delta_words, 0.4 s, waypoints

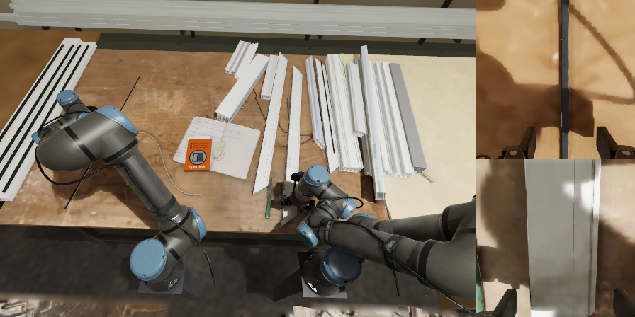R 245 1036 401, -8 100 1, 98 8 -16, 88. L -684 1039 747, 1 100 -1, 99 -1 -16, 59. Camera 1058, 1 84 54, 100 -1 0

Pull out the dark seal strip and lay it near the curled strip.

R left 1 up 78 away 1 tipaway 0 close 1 L left 1 up 79 away 1 tipaway 1 tipleft 1 open 28
